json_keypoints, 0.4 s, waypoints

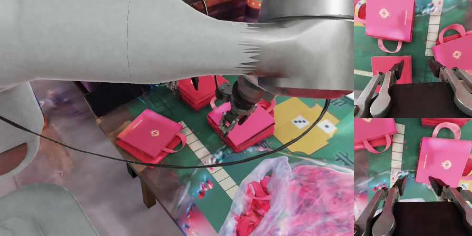R 496 -170 86, 10 20 -97, 99 7 12, 61. L 486 16 86, 14 -24 -96, -99 -10 -12, 61. Camera 20 -568 778, 40 55 -73, 81 -59 0
{"right": {"points": [484.3, -194.1, 203.3, 455.8, -172.5, 81.7, 536.5, -166.6, 91.1]}, "left": {"points": [468.6, 45.3, 201.0, 445.6, 12.3, 80.9, 525.6, 20.6, 90.6]}}

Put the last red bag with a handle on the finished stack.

{"right": {"points": [391.3, -112.9, 202.9, 344.2, -96.4, 86.5, 420.5, -70.6, 87.2]}, "left": {"points": [319.8, 102.3, 205.0, 289.1, 67.7, 87.2, 366.0, 93.1, 87.5]}}
